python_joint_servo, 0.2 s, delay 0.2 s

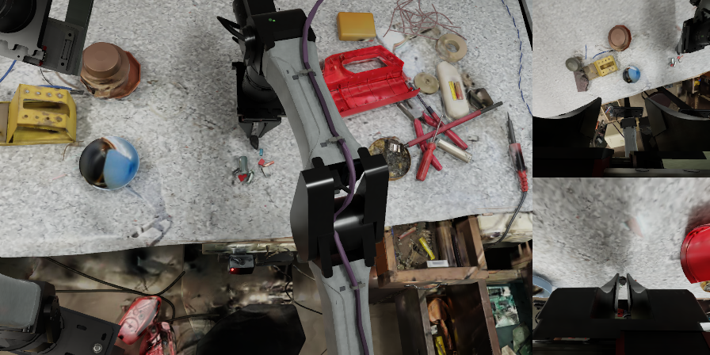R joints 32 146 135 -74 0 13, 402 31 32, 8 5 -100, 33 -94 -2, 14. L joints 12 87 110 -87 5 9, 278 281 295, 45 1 -89, 4 -100 0, 87. Camera -2 -3 843, 37 -1 -93, 28 -95 13
right.servo_j([0.561, 2.541, 2.365, -1.296, 0.003, 0.221])
right.gripper.move(0.014)
left.servo_j([0.210, 1.511, 1.919, -1.517, 0.081, 0.153])
left.gripper.move(0.087)

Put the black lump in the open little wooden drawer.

right.servo_j([0.561, 2.530, 2.460, -1.411, 0.005, 0.220])
right.gripper.move(0.012)
